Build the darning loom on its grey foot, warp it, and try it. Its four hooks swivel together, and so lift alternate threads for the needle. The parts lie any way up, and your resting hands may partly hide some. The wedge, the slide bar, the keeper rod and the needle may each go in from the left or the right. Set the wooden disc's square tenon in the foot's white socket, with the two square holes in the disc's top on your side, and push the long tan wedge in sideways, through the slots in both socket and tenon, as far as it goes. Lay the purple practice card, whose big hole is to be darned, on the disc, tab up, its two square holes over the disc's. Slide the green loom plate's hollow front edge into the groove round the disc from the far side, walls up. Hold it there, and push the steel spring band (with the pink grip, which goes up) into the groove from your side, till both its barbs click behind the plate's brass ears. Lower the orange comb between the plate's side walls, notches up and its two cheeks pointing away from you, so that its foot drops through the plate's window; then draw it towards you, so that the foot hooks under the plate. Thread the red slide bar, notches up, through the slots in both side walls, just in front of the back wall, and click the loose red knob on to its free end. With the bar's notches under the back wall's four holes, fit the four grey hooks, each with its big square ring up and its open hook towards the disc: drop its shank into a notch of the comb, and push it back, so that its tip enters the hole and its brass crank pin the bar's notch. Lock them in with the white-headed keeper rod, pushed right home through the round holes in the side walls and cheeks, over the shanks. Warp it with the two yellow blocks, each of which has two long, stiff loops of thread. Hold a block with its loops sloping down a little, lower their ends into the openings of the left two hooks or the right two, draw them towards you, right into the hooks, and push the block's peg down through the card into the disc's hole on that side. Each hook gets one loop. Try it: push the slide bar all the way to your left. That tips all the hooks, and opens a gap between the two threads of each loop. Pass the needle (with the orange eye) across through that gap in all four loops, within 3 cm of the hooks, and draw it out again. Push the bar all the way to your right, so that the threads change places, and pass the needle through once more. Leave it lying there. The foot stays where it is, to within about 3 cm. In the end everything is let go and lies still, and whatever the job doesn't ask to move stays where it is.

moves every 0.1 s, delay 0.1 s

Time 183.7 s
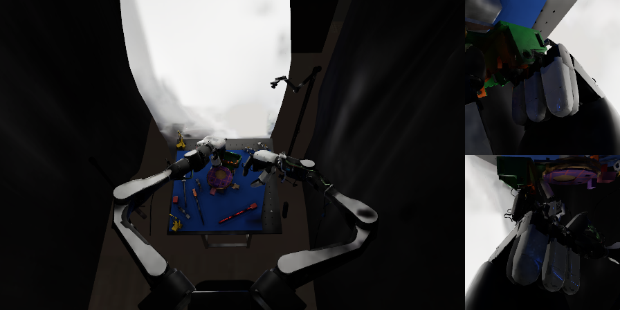C558 R516759382417519448552494415041 L485780415565572477532502595013

L500492506502500499505
L501492505502500499505
L501494504501500499505
L499496503501500499505
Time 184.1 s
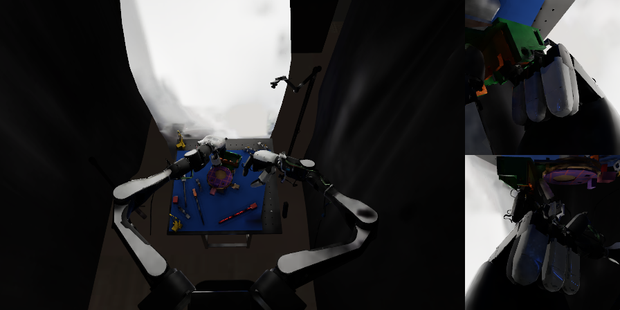C558 R516759382417519448552494415041 L486779416566572477532501595014

L499498502
hold
hold
hold
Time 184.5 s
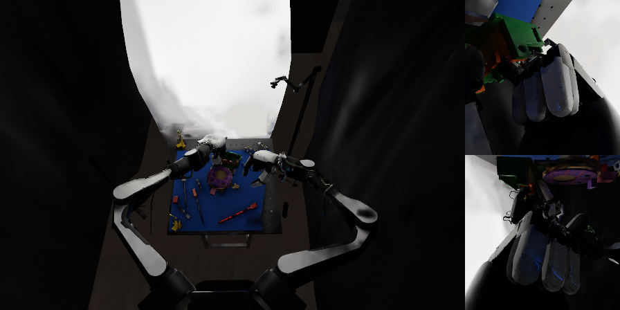C558 R516759382417519448552494415041 L486778416566571477532501595014

R506510490503501495491 L500497500
R511520480506503491491 L500494500
R513522476505503490494 L500493501
R511524476504504491500 L501491500
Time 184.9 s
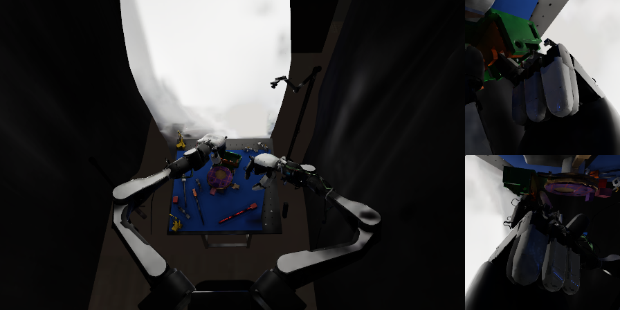C558 R518765377419532451550496413038 L486777416566571477532500595014

R509529479505504491500 L500488499
R505523481501503494500 L500489500
R502525482501503494500 L500484500
R503530483504503492500 L500478500
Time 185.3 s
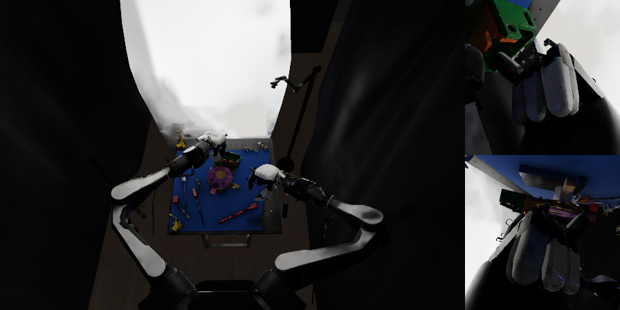C558 R521775373422547459546500411037 L486772416566572477532500595014

R501523483499503495500 L501482500
R498524485500502495500 L504484500499505501500
R499530489505502492500 L506485499498510504500
R496528486502502495500 L508485502498508502500
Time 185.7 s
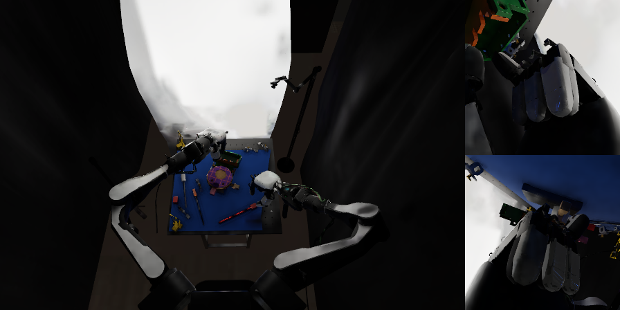C558 R524786370427560467542501409037 L485766416561574472539503592014

R493515487 L516487503498510502500
R494504494 L520489503497514504500
R497500498 L524491503496514504500
L525492504496512502500
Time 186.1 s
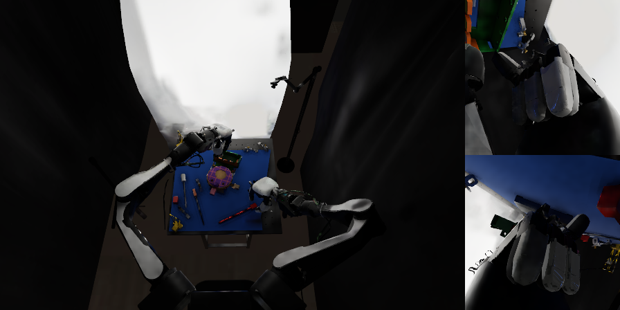C558 R523790367428560466542499409037 L490762417550577460555507583014

L520495502497509502500
L516497501498508502500
L514498501498508502500
L513498501498507502500
